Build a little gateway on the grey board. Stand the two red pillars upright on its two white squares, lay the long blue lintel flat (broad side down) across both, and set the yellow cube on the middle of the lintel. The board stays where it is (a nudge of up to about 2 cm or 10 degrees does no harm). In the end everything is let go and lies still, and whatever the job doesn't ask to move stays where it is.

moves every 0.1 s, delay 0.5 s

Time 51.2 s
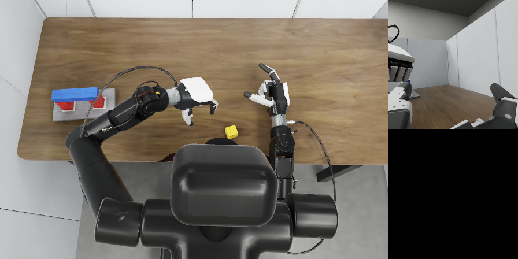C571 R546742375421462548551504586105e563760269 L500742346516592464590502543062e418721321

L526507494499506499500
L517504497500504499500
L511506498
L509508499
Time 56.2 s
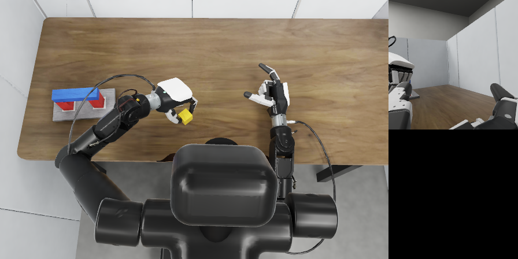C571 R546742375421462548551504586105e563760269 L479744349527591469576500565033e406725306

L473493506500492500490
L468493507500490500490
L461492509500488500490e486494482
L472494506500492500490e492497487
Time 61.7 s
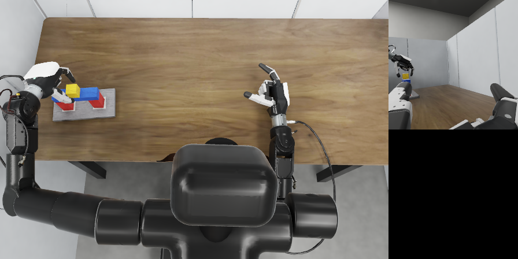C571 R546742375421462548551504586105e563760269 L394734364541591500499500600060e384711279

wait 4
L500488500
L500477500
L501462499
L500450501
L499452501
L499459501
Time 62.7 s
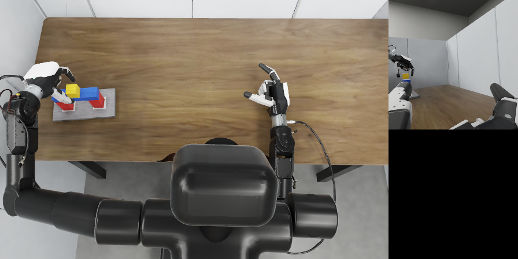C571 R546742375421462548551504586105e563760269 L394734364541591501497501600062e383710279

L500476500e494479501
L501490500e496487499
L499498499
hold
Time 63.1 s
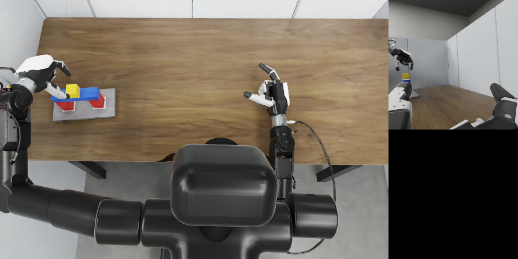C571 R546742375421462548551504586105e563760269 L394719364542591500497501600062e381704281

hold
hold
hold
hold
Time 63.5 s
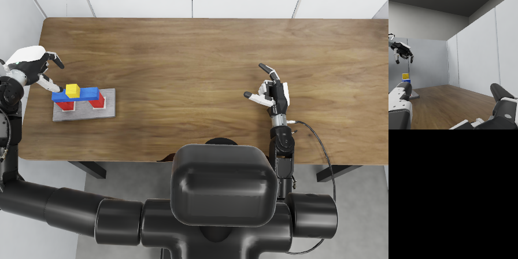C571 R546742375421462548551504586105e563760269 L393713365541591501497500600062e379698282

hold
hold
hold
hold
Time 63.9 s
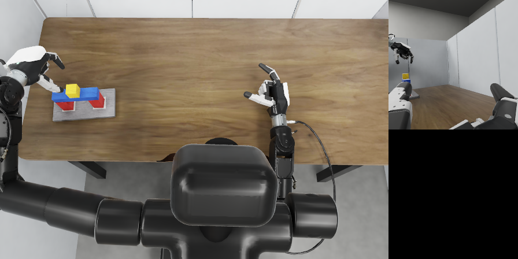C571 R546742375421462548551504586105e563760269 L394713364541591501498500600062e379698282

hold
hold
hold
hold
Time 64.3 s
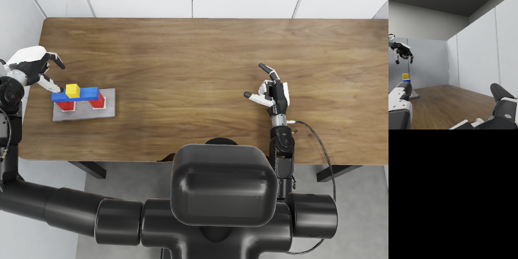C571 R546742375421462548551504586105e563760269 L394713364541591501498500600062e379698282

hold
hold
hold
hold
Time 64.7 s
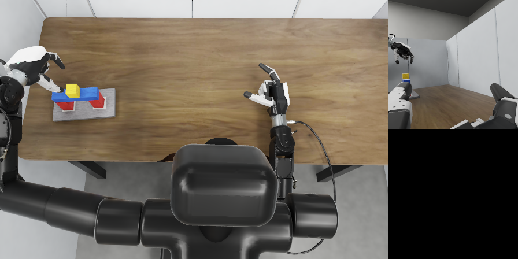C571 R546742375421462548551504586105e563760269 L394713364541591501498500600062e379698282

done
